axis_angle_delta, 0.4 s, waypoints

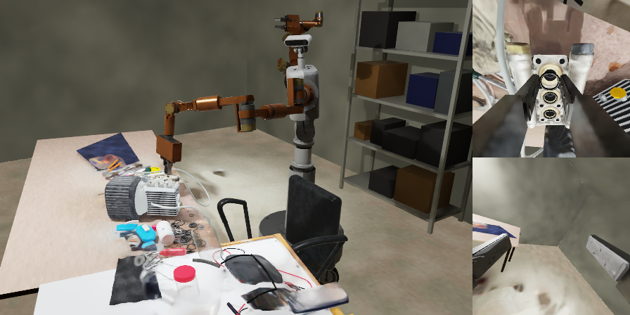R 190 -529 689, 100 3 3, 2 -89 46, 84. L 669 713 108, 8 7 -99, -64 77 0, 20. Base. Head 56 32. Camera 235 2393 798, 7 -94 -34, -100 -8 0

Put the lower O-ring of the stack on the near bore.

right position: 0.0 0.0 0.0
left position: 0.1 0.2 -1.2; rotation: 0.95 0.30 -0.06 0.1; gripper: 1.6
head: -0.1 0.0
